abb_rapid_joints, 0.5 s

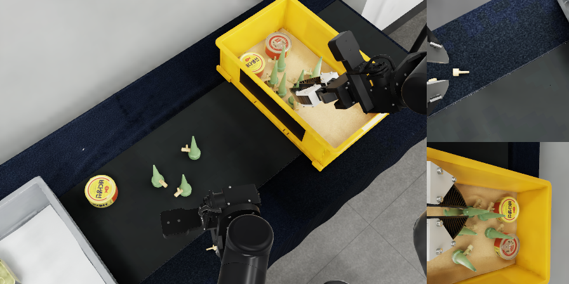R joints -8 -42 17 -88 -53 40 -14, 559 -366 75, 64 1 -77, 1 -100 -1, 13. L joints -28 9 -62 -70 115 -23 78, 388 40 52, 4 8 -100, 88 -48 0, 25. Camera 172 233 1117, 35 -29 -89, -64 -77 0
T_ROB_R: MoveAbsJ [-7.7,-41.6,17.0,-88.4,-53.3,39.5,-14.2], vmax, fine, tool0;
T_ROB_R: g_MoveTo 13.1;
T_ROB_L: MoveAbsJ [-27.6,8.7,-62.1,-70.2,114.5,-23.4,77.5], vmax, fine, tool0;
T_ROB_L: g_MoveTo 24.9;

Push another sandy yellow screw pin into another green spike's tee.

T_ROB_R: MoveAbsJ [-7.9,-41.6,17.8,-87.7,-53.0,38.5,-13.8], vmax, fine, tool0;
T_ROB_R: g_MoveTo 0.0;
T_ROB_L: MoveAbsJ [-27.7,8.7,-62.3,-70.2,114.7,-23.5,77.5], vmax, fine, tool0;
T_ROB_L: g_MoveTo 24.8;
